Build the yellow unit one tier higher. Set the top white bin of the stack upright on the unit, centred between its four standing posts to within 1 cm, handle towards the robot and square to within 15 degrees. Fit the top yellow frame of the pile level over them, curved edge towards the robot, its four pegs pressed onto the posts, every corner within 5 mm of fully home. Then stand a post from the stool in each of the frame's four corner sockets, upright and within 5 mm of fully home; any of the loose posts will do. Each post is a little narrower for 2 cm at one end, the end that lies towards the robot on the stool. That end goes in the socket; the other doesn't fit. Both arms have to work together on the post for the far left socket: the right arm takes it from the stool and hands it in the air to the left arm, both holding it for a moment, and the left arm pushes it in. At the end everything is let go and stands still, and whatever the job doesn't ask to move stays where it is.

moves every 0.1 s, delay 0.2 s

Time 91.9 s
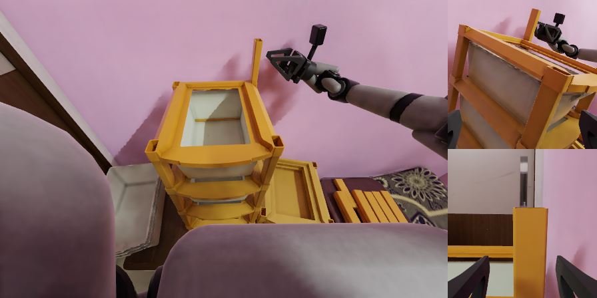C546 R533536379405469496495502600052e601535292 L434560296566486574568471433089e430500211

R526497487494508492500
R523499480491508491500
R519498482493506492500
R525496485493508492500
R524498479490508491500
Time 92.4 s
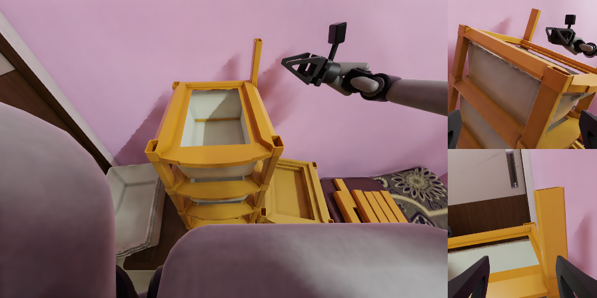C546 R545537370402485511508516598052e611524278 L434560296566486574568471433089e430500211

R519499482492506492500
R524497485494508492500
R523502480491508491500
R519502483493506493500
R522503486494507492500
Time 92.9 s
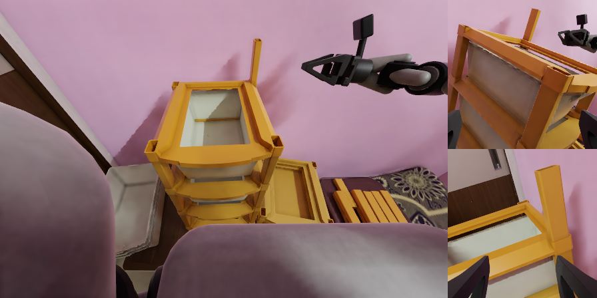C546 R554538362402500521520527594052e614514265 L434560296566486574568471433089e430500211

R522510481490507490500
R519510484492506492500
R522510488494507492500
R520517485491507490500
R517516486492506492500
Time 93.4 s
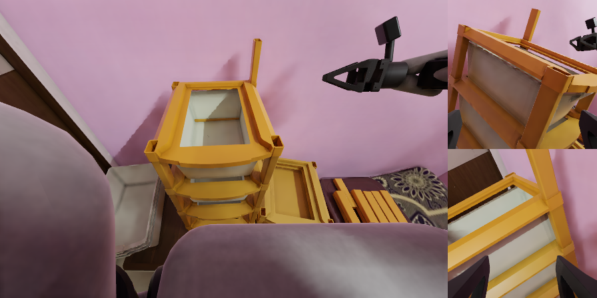C546 R566543354407518532536537586052e615506251 L434560296566486574568471433089e430500211

R520514489493507491500
R521520488490509489500
R522526487488509488500
R523527488489509488500
R514517492493506492500
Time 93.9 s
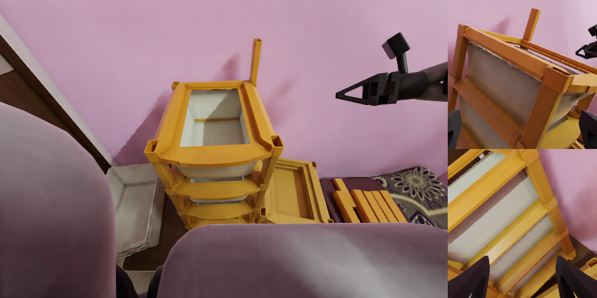C546 R575552348415538538552543574052e614504245 L434560296566486574568471433089e430500211

R513519492493505492500
R517525492492507490500
R515523493493506492500
R514524493493505493500
R516528494491506491500
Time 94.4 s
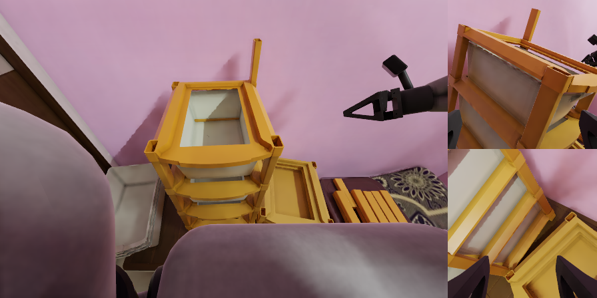C546 R584564344428556540567543560052e614503242 L434560296566486574568471433089e430500211

R516528494491506491500
R516529494492506492500
R519531494492507491500
R517530494491507491500
R516530494491506491500
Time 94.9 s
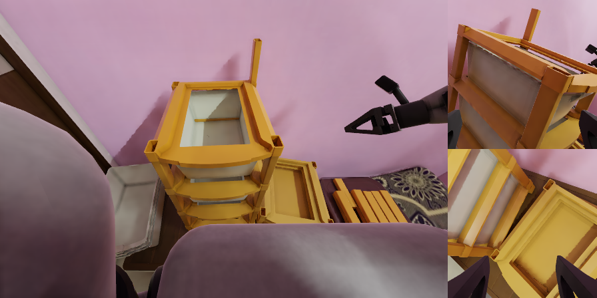C546 R593578341442572538580540545052e614504244 L434560296566486574568471433089e430500211

R517530494491506491500
R516529493492506492500
R516530493492506492500
R518531494491507491500
R515529494491506493500
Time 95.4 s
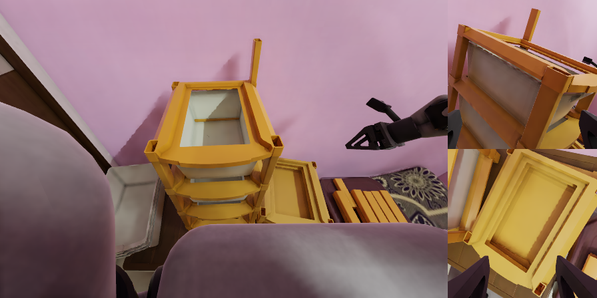C546 R601592338458585532589533531052e615507250 L434560296566486574568471433089e430500211

R514529493491506493500
R517531493491507491500
R515529493492506492500
R513530492491506493500e504516514
R516531492490507491500e504519516
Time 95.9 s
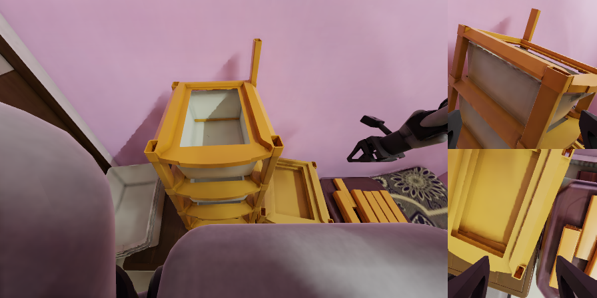C546 R610607336474594523596523516052e616512257 L434560296566486574568471433089e430500211

R514530492491506492500
R513530491491506493500
R516531493491507492500
R514528494492505493500
R509529496493504494500
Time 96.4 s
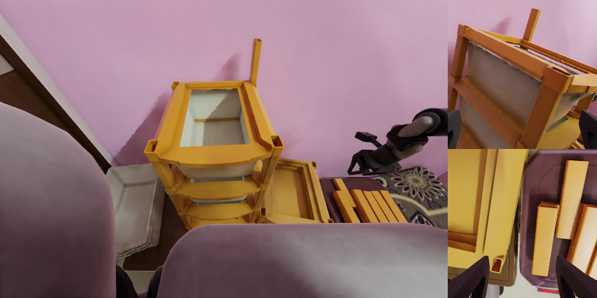C546 R619622332490599510600509502052e616521265 L434560296566486574568471433089e430500211

R509531497493505493500
R508531495493505494500
R502528496496502498500
R501522500
R502518501
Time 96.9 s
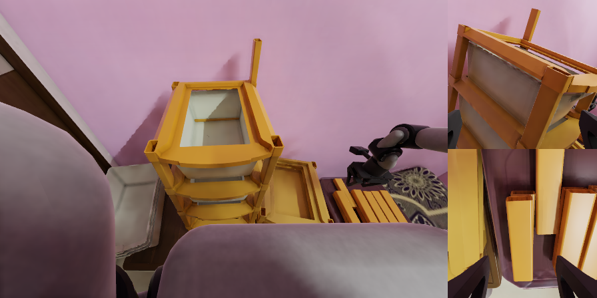C546 R623636330500600499600500494052e614530273 L434560296566486574568471433089e430500211

R501514501
R500511501
R501509502
R501508501
R500506501
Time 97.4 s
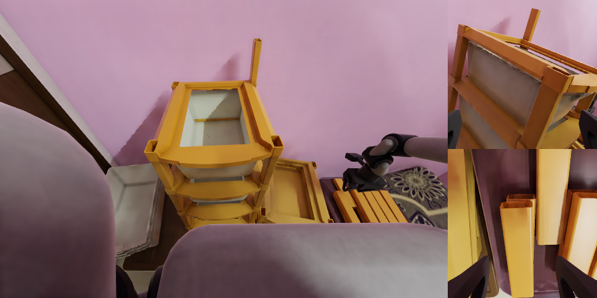C546 R624643329500600499600500494052e614535276 L434560296566486574568471433089e430500211

R500505501e496499505
R501505502e496499505
R500504502
R499502505
R500501504
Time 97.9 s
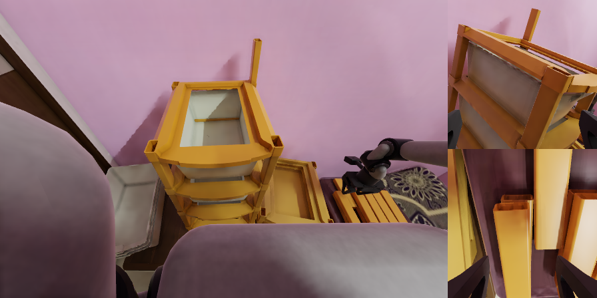C546 R625647329501600499600499494052e613536277 L434560296566486574568471433089e430500211

hold
hold
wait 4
R499502500
R498504500500499499500
R498505499
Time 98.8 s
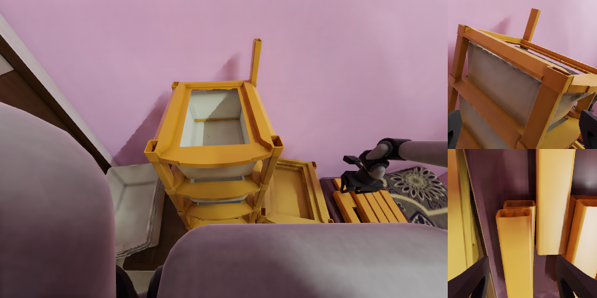C546 R624647330500600500600500494052e612537277 L434560296566486574568471433089e430500211

R499505499500498500500
R500505499
R499505498
R498505499500499500500
R499505499
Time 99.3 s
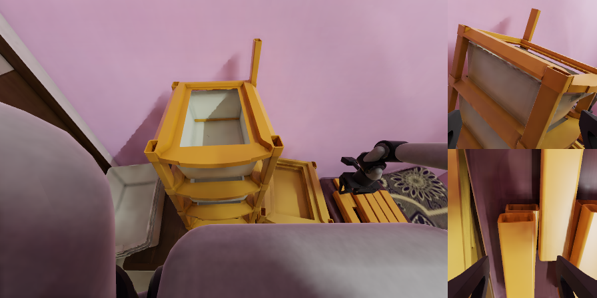C546 R623650330500600500600500496052e612539278 L434560296566486574568471433089e430500211

R500505499499499499500
R499506499
R498506499
R499505499500499500500
R500505499
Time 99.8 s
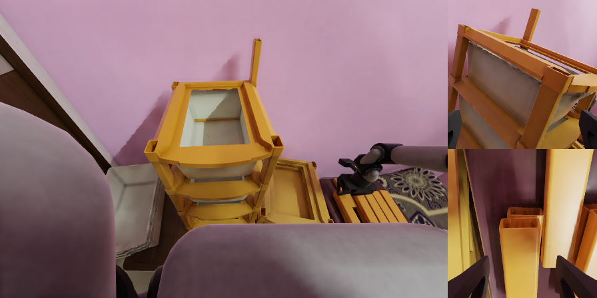C546 R622653330500600500600499497052e611540279 L434560296566486574568471433089e430500211

R500504499
R500505500
R500505500
R499505500
R499505500
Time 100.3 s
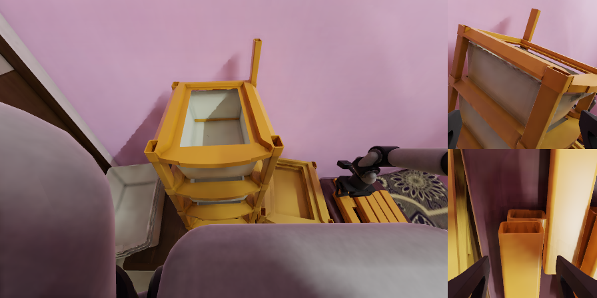C546 R623655330501600500600499498052e611542279 L434560296566486574568471433089e430500211

R500505500
R500505500
R500505499
R499503500500499500470
R499500500500499500470
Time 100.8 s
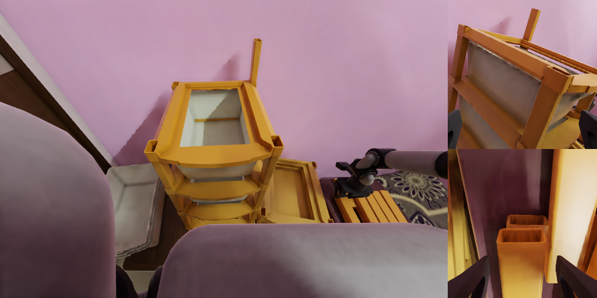C546 R623658330501600500600499498052e610544280 L434560296566486574568471433089e430500211

R500499500500500500482
R500499500500500500490
R500499500500500500490
R500499500500500500490
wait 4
R500494500
R500490500
R500481502
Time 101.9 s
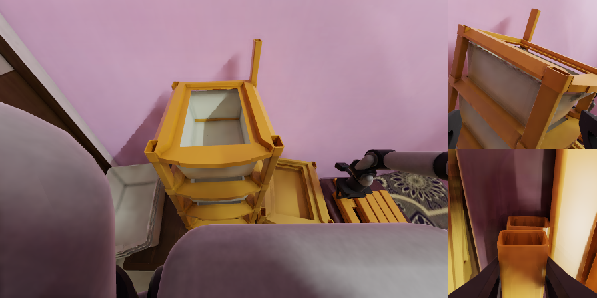C546 R622658330501600500600499499032e610543280 L434560296566486574568471433089e430500211

R501477499
R501461499
R500446500501499500490
R495438503505494504490
R491438502508490507490
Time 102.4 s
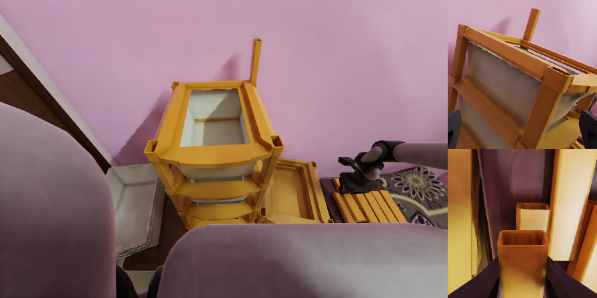C546 R621646330499600500600501500032e612536276 L434560296566486574568471433089e430500211

R486442497507489509490
R486442497508489509490
R485442498508489509490
R485442498508489509490
R484442498508489510490
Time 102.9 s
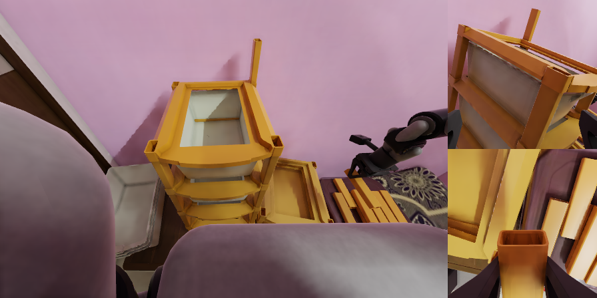C546 R612614330481597512596516521032e615515260 L434560296566486574568471433089e430500211

R483442497508489510490
R484443498508489509490
R483443499509489509490
R482441501509488509490
R482441500509488509490
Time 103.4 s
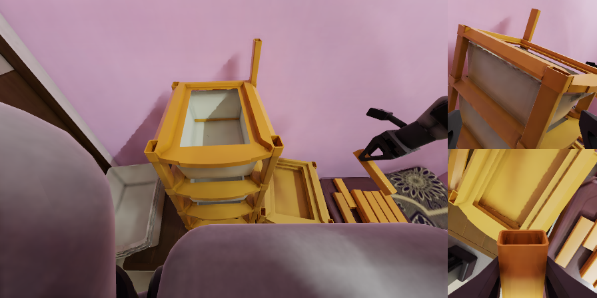C546 R602586328460590518586530542032e614504245 L434560296566486574568471433089e430500211

R482442500509488510490
R481443499509488510490
R477445498509488510490
R473447497509488510490
R468451496509487511490
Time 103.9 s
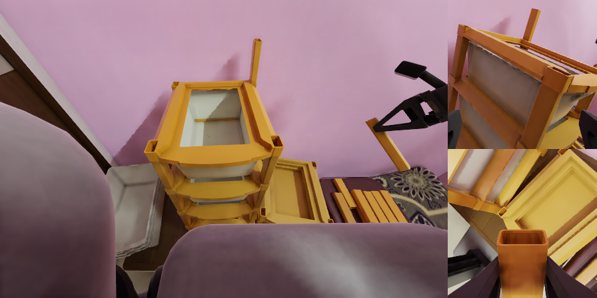C546 R592558328440577520568536564032e612500235 L434560296566486574568471433089e430500211

R464454496510487512490
R458460495509488510490
R455464494507490508490
R457472494505492506490
R463480495504494505490
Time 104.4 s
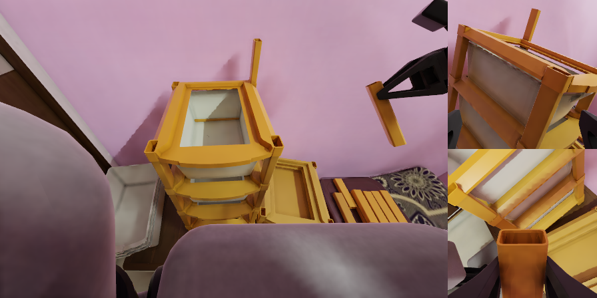C546 R575538326424563517548536580032e610498231 L434560296566486574568471433089e430500211

R465485495504495504490
R477490497503497502490
R475493497502497502490
R469493497502497503490
R460492494503495504490
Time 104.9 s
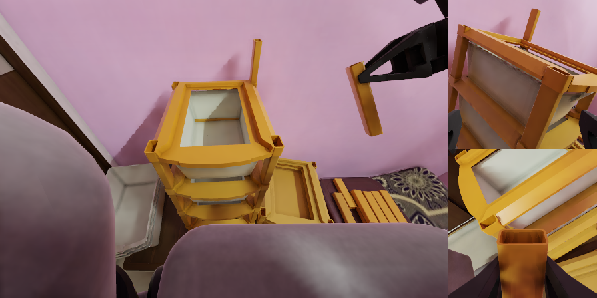C546 R559530323418556513538535586032e610498230 L434560296566486574568471433089e430500211

R474494496503496502490
R475497496502497502490
R469497496502497503490
R460497493503495503490
R473498495502496502490
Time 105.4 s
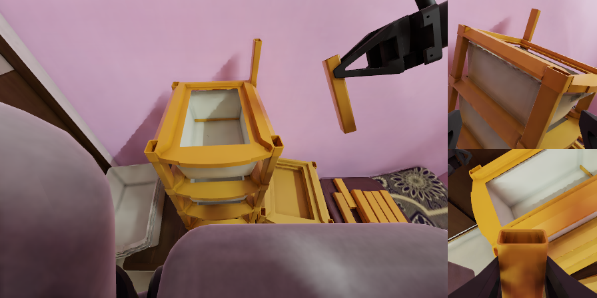C546 R543527321414551510530533590032e610497232 L434560296566486574568471433089e430500211

R474498495502497502490
R469497496502497503490
R461497493502495504490
R473498495502497502490
R474499495502497502490
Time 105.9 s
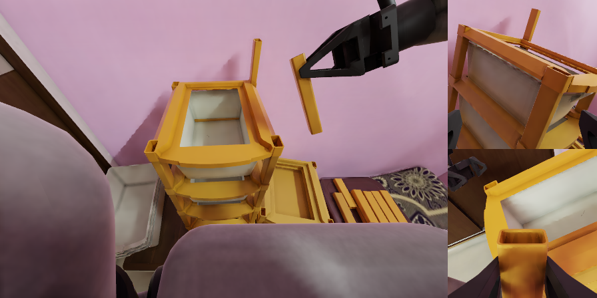C546 R529525319412546507523530592032e610497236 L434560296566486574568471433089e430500211

R469497495502497503490
R461497492502495503490
R473499494501496502490
R474498495502497502490
R469497496502497503490
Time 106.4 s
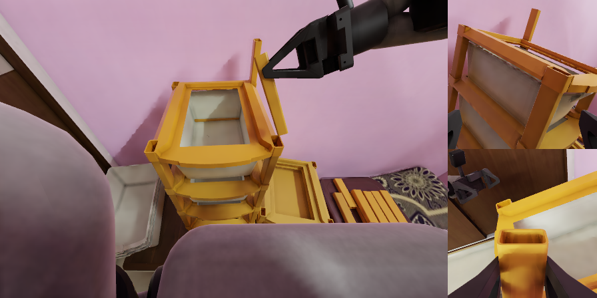C546 R514524316409542503516528595032e610496244 L434560296566486574568471433089e430500211

R460497492502495504490
R473499494501496503490
R474499494501497502490e492495515
R469498495502497503490e489494518
R461496493503495503490
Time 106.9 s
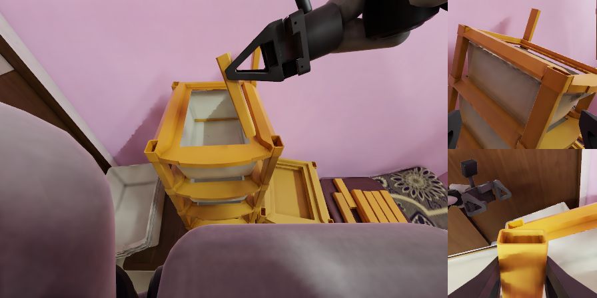C546 R499523314407537499509525596032e607496254 L434560296566486574568471433089e430500211

R475496497502497502490
R475497497502498502490
R470495498503498503490
R461495494503496504490
R474497497501497503490
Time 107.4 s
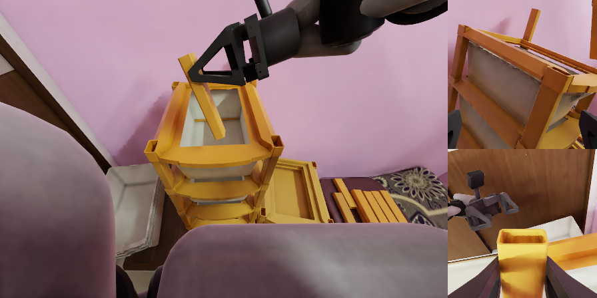C546 R484522311406533495502521598032e602495264 L434560296566486574568471433089e430500211

R475500498501497502490
R470500499502498503490e482499524
R464500495502497503490e478500527
R474502495501497501490
R480505499
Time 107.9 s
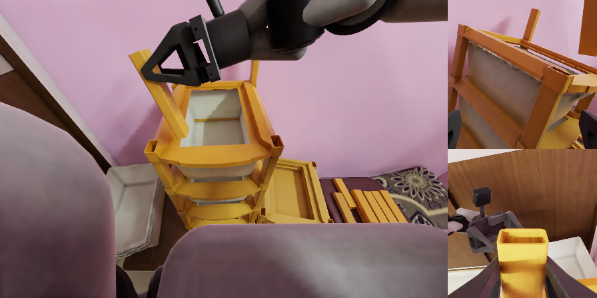C546 R469521309404528491495518598032e595495276 L434560296566486574568471433089e430500211

R483507502
R483508501
R486507500
R489505501
R492505502
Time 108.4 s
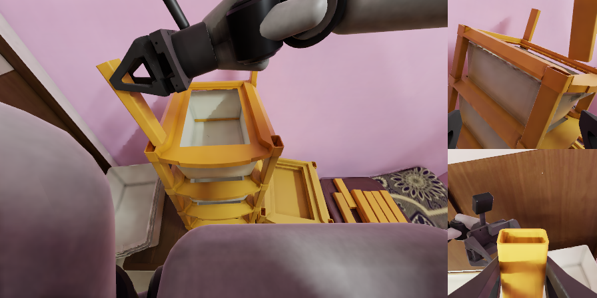C546 R460524308404528489494518598032e588496283 L434560296566486574568471433089e430500211

R494505503
R495504502
R495503502
R495503502
R495503503
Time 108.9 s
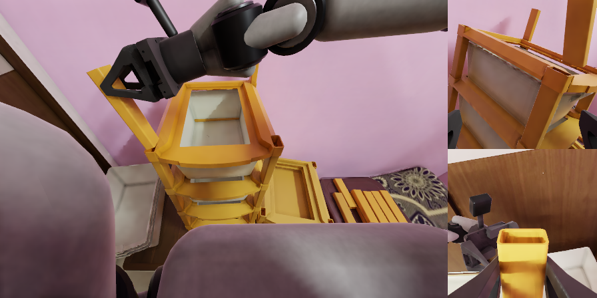C546 R457525307405528489494518598032e585496286 L434560296566486574568471433089e430500211

R496503503
R498502503
R500502502
R500501503
R500501503
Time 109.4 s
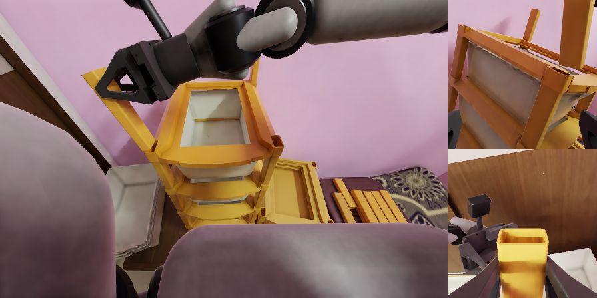C546 R455526307405528489494518598032e584497287 L434560296566486574568471433089e430500211

hold
hold
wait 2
R500502501
R501504502500500499490
R501505502
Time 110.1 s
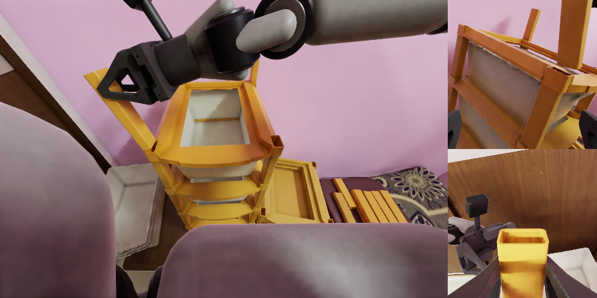C546 R455526308404528490494517598032e584497288 L434560296566486574568471433089e430500211

R501504501500500499490
R500505500
R500505500
R499503501
R498501502
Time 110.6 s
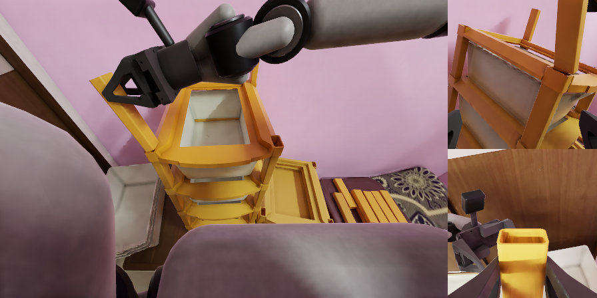C546 R455529309405529490495517598032e584497288 L434560296566486574568471433089e430500211

R498500503501500500490
R498500504501500501490
R501500503502501504490
R503501500503501506490
R504502497502501505490
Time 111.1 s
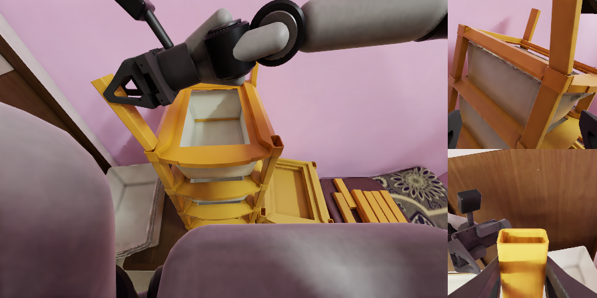C546 R454529311404526491495515599032e583498289 L434560296566486574568471433089e430500211

R505500496502500504490
R505499496502500504490
R506500496502500504490
R506501496502500504490
R505501496502501504490
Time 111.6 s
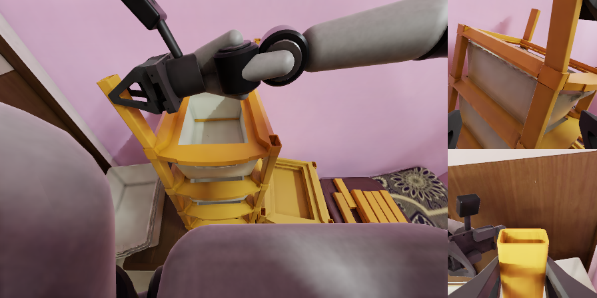C546 R456530310402519493495510599032e586501289 L434560296566486574568471433089e430500211

R505501496502501504490
R504500496
R504500497501500503490
R504500496502500504490
R505502495502500504490
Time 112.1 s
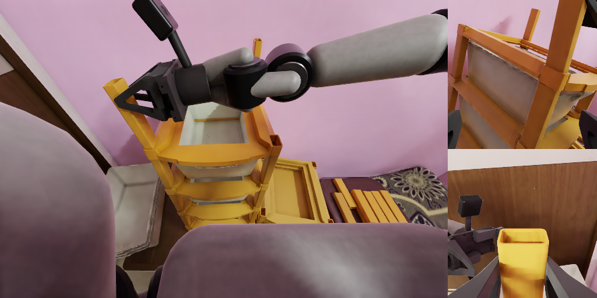C546 R458530309401513495495506600032e588504289 L434560296566486574568471433089e430500211

R505501496502500504490
R505500496502500504490
R505501496502500504490
R504501496501500504490
R504502497501500503490
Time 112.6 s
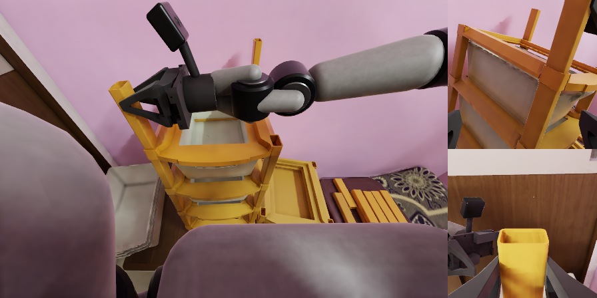C546 R461531307400506495495502600032e590506289 L434560296566486574568471433089e430500211

R503502496501500503490
R503503497501500503490
R502502497
R501501498e499496498
R501501498
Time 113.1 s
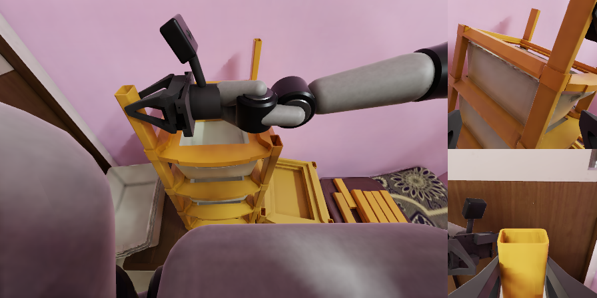C546 R462532307400501495495500600032e591509290 L434560296566486574568471433089e430500211

R500500498
hold
hold
R500500499500500500521
R500500499500500500521
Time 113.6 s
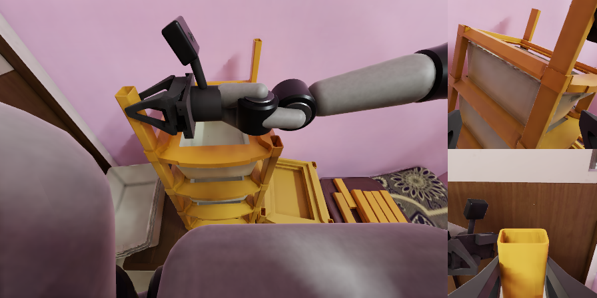C546 R462533306400500495495500600032e591508289 L434560296566486574568471433089e430500211

R500500499500500500516
hold
hold
hold
hold
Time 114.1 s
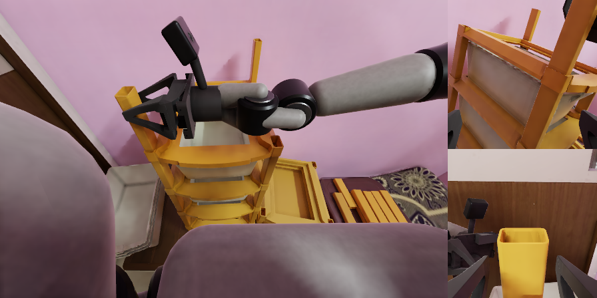C546 R462533306400500495495500600052e593508287 L434560296566486574568471433089e430500211

R515498501
R530497503
R539496505
R526496504
R525497502500502499500
R530499501498503498500
R537500506497505497500
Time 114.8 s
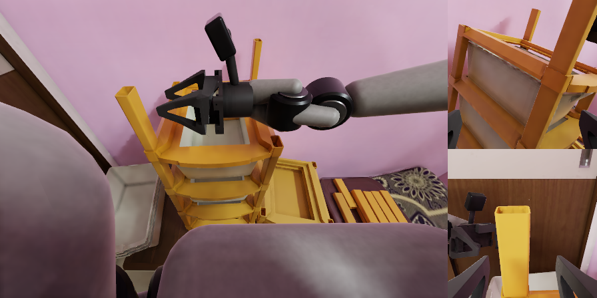C546 R476532308400501497497501600052e601505276 L434560296566486574568471433089e430500211

R525500506498504497500e508488470
R524499503498503498500e506488470
R529499504498503497500
R538499509497506497500
R525500505498504498500
